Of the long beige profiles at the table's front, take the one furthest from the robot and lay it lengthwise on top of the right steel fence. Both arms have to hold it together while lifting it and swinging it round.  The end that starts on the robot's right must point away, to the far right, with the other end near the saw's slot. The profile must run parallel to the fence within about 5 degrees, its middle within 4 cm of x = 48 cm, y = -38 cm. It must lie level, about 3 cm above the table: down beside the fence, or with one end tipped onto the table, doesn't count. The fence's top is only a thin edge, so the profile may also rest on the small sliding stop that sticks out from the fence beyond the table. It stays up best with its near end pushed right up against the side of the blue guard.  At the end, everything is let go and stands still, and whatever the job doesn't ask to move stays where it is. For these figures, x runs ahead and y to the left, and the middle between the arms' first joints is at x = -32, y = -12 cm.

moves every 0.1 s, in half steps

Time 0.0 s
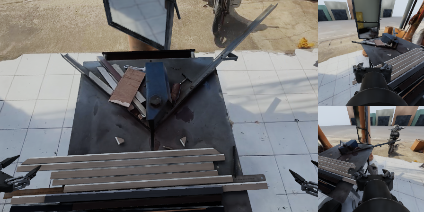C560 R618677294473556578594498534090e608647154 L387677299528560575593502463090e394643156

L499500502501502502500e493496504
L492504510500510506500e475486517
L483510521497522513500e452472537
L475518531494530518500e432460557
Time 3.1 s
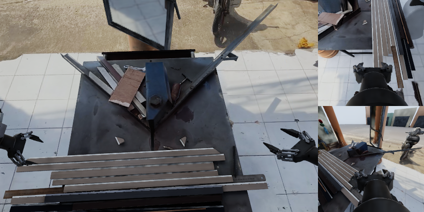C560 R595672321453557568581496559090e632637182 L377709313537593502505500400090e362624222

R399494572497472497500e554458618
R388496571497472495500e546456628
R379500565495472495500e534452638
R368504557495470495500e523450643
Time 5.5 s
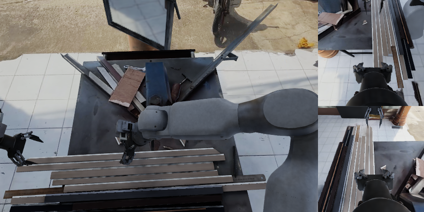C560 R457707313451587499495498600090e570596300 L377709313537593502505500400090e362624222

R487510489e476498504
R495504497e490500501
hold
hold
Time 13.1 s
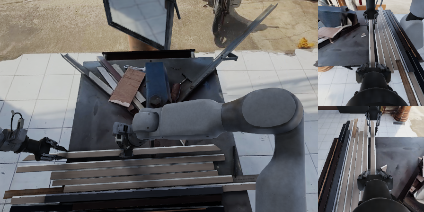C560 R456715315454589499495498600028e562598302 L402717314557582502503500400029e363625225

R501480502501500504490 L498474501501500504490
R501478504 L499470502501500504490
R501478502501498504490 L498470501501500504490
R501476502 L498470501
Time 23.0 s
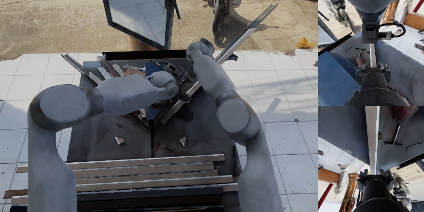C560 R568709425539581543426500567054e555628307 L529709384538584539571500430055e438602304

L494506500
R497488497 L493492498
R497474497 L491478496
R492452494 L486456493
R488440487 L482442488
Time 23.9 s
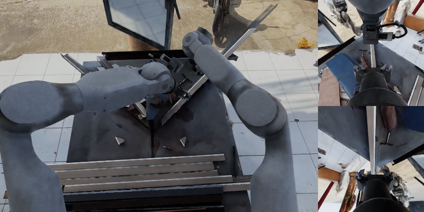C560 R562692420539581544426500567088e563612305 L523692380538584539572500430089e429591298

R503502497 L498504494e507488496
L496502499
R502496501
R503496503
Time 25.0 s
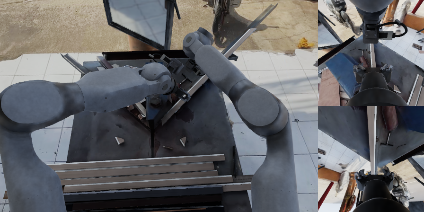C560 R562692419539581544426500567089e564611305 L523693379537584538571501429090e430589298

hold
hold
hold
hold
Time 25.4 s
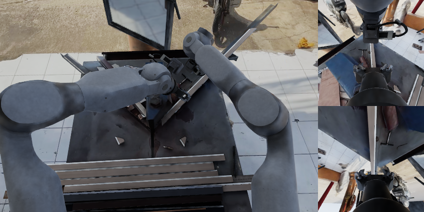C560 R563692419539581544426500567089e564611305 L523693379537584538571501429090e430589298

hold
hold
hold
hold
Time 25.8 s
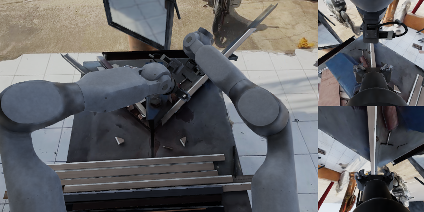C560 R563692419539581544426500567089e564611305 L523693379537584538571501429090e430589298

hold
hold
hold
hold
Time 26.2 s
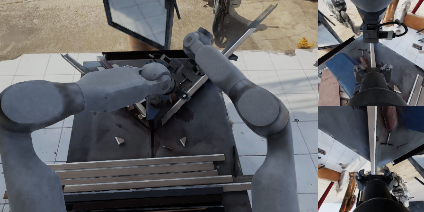C560 R563692419539581544426500567089e564611305 L523693379537584538571501429090e430589298

done
